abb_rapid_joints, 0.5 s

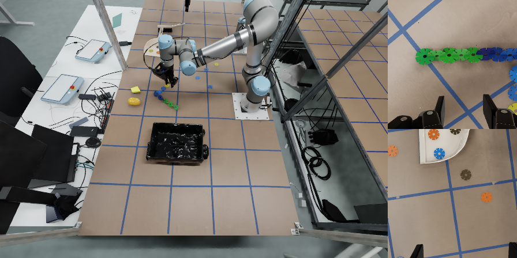R joints 92 -93 90 -93 -94 10, 495 -238 373, 9 -6 -99, -13 -99 5, 88. L joints -81 -106 -98 -64 92 -45, 595 337 177, 0 0 -100, 82 -57 0, 44. Camera 460 1130 1018, -3 -48 -88, -100 -1 5
T_ROB_R: MoveAbsJ [91.8,-93.3,90.1,-93.0,-93.5,9.5], vmax, fine, tool0;
T_ROB_R: g_MoveTo 87.6;
T_ROB_L: MoveAbsJ [-81.5,-105.5,-97.8,-64.0,91.9,-44.8], vmax, fine, tool0;
T_ROB_L: g_MoveTo 44.3;

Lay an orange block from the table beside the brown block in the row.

T_ROB_L: MoveAbsJ [-81.9,-105.9,-97.7,-63.8,92.0,-45.2], vmax, fine, tool0;
T_ROB_L: g_MoveTo 43.8;
